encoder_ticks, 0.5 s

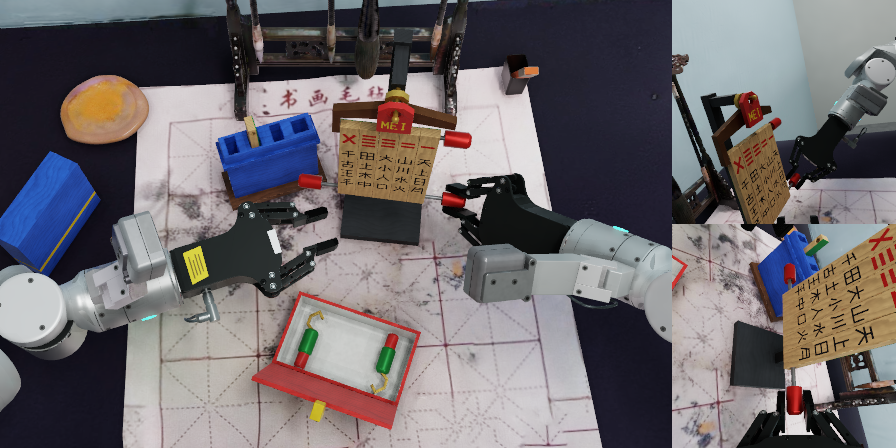R joints 54 57 -83 -100 12 6 5, 504 -95 99, 62 62 -48, 69 -15 71, 15. L joints -49 50 80 -82 -56 -27 -34, 456 50 149, 28 -96 -6, -95 -27 -14, 23. Camera 164 52 808, 41 -3 -91, -6 -100 0
2660,2692,1102,912,2179,2121,2109,15,1488,2622,2962,1112,1410,1735,1657,23

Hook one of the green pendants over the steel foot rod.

2660,2692,1102,912,2179,2121,2109,0,1423,2586,2982,1178,1569,1668,1580,24
